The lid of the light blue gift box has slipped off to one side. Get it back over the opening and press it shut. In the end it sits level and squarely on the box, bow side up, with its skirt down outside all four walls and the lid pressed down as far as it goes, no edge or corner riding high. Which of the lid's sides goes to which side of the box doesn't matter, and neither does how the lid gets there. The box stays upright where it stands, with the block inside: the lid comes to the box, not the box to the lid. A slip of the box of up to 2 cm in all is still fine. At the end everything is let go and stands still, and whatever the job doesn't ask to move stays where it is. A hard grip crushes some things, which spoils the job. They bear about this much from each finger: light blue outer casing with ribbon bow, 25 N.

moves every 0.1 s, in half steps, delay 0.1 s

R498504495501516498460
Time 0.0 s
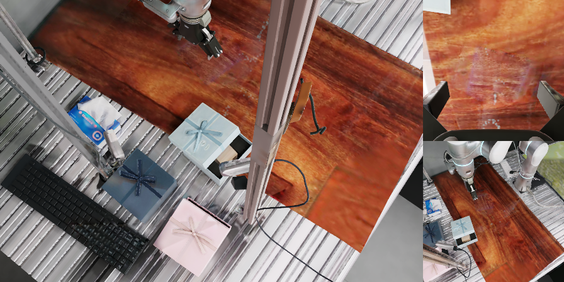C572 R488801417499600501581501441096e547649504

R496506489500532496460
R492510483501536494460
R488512479500536496460
R485514474500532496460
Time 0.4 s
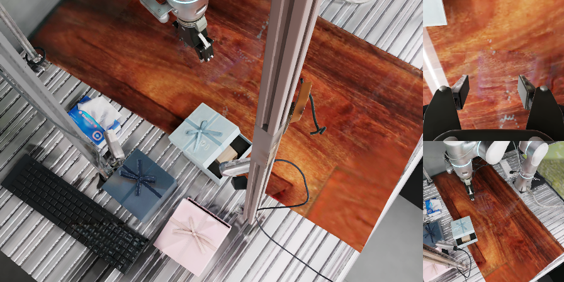C572 R487803415503600501565499424057e545650501

R487514475500530496460
R488512479500524496461
R489512480499522497479
R488514477501526498486
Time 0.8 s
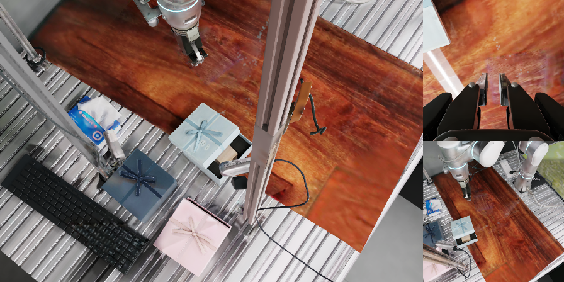C572 R485805410506600500548497412007e542651495

R489514475502522496500
R487514475500522496500
R485514474499526497500
R486512476499524497500
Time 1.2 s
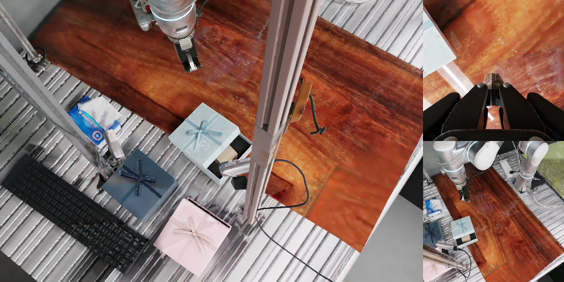C572 R484808406508600499531496405000e539653490

R488514477500524496500
R486514476502526496500
R486514476501524498500
R489514475499524497500
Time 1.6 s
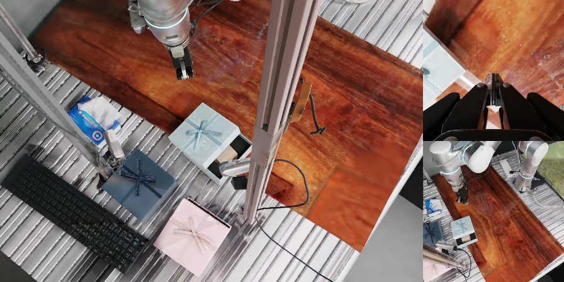C572 R482811401510599497512496401000e537655486

R487514475500526496500
R486514476502524496500
R485514476501524498500
R487514475499524497500
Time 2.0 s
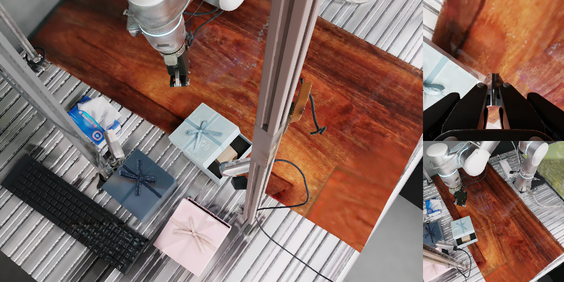C572 R480813396512599495493496400000e535657481

R488514477500522496500
R486514478500524496500
R485514476499526497500
R486514476501524498500
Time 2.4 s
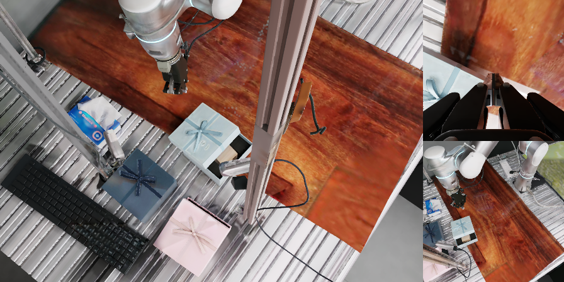C572 R478816392514599493475496403000e533660477

R493510486501512498500
R492508488501512498500
R491508487501518498500
R491512485501516498500
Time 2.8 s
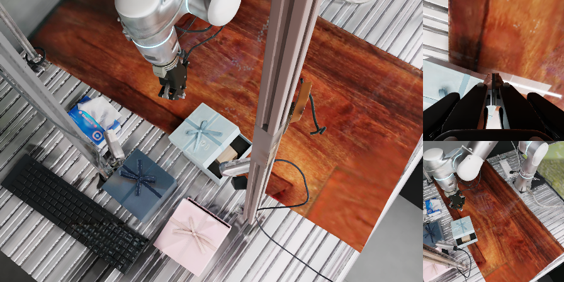C572 R477818389515599491463497407000e532662474

R493512486499514497500
R494508489498510499500
R491506491500512500500
R493508490501514498500
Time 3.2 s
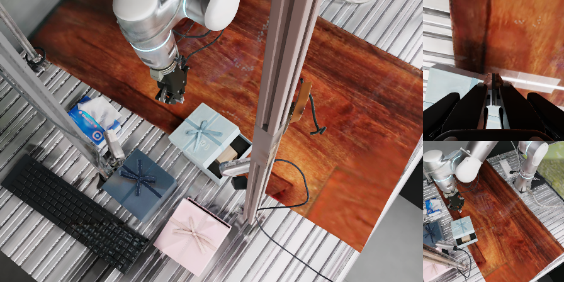C572 R476819386515598489454497411000e531663472

R493510490501514498500
R493508492501512498500
R495506491500510500500
R494506493500510500500
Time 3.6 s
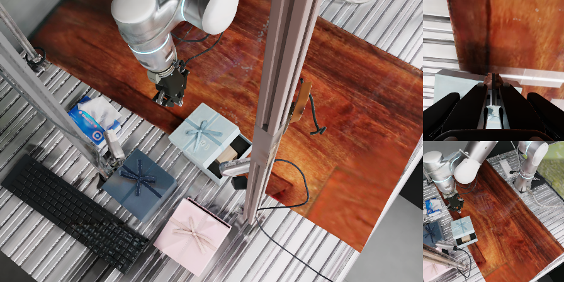C572 R475820384515598488446498416000e531664470

R497506497501506498500
R496506498501508498500
R494504495500512500500
R494504495500512500500
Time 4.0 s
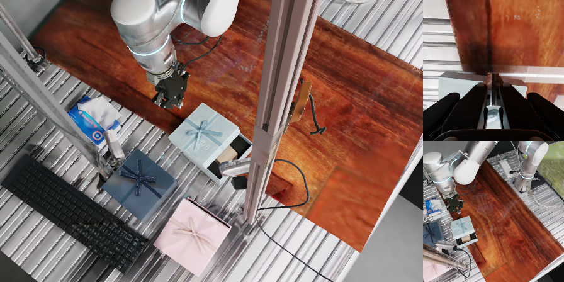C572 R475821383515598487441499419000e530665469

R499508497501510498500
R498508499501510498500
R495506496501510498500
R496504494501510498500
